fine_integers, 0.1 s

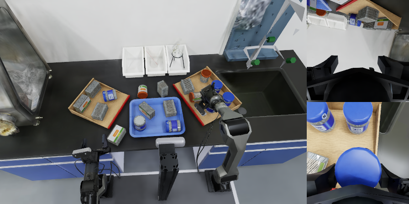R 396 -330 107, 21 -36 -91, -88 -48 -1, 69. L 183 310 186, 99 7 -10, -9 98 -18, 85. Camera -174 33 1032, 55 -2 -83, -5 -100 -1
39649,-32962,10748,24766,-14645,5552,6880,18305,30988,18570,-2108,16626,-881,8480

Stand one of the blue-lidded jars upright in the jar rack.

39555,-33005,10600,24712,-14597,5508,5360,18307,30986,18567,-2110,16627,-885,8480
